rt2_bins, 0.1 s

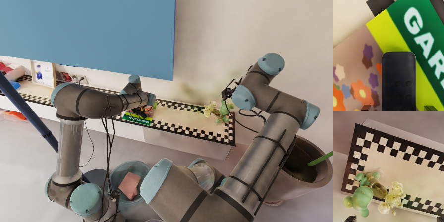R 374 -366 405, 47 1 -88, -1 100 0, 87. L 668 158 22, 0 0 -100, -66 75 0, 61. Camera -232 -19 951, 70 -2 -72, -3 -100 0

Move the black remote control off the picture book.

0 128 128 128 128 128 128 0 128 128 127 128 128 128 76
